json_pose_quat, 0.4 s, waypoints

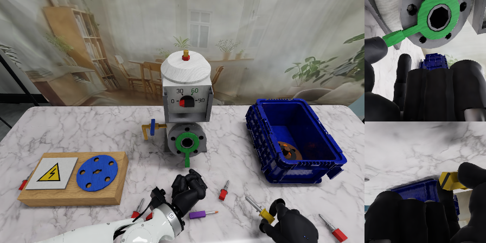R 323 -252 63, 54 41 -73, -60 80 1, 17, tips -10 -144 194, -1 -161 186, -30 -138 95, -13 -136 83, 2 -128 80. L 443 -21 77, 88 26 -40, 37 -90 23, 24, tips -32 151 185, -21 172 180, -29 139 86, -18 136 76, 1 130 70. Camera 166 -11 624, 68 0 -73, 0 -100 0
{"right": {"position": [0.323, -0.252, 0.063], "rotation": [0.346, -0.294, 0.883, 0.118], "gripper": 0.017, "thumb": [-0.010, -0.144, 0.194], "index": [-0.001, -0.161, 0.186], "middle": [-0.030, -0.138, 0.095], "ring": [-0.013, -0.136, 0.083], "little": [0.002, -0.128, 0.080]}, "left": {"position": [0.443, -0.021, 0.077], "rotation": [0.009, -0.807, -0.223, -0.547], "gripper": 0.024, "thumb": [-0.032, 0.151, 0.185], "index": [-0.021, 0.172, 0.180], "middle": [-0.029, 0.139, 0.086], "ring": [-0.018, 0.136, 0.076], "little": [0.001, 0.130, 0.070]}}

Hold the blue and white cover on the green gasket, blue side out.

{"right": {"position": [0.321, -0.240, 0.090], "rotation": [0.346, -0.291, 0.885, 0.113], "gripper": 0.000}, "left": {"position": [0.442, 0.030, 0.106], "rotation": [0.006, -0.801, -0.448, -0.397], "gripper": 0.027, "thumb": [-0.031, 0.152, 0.184]}}
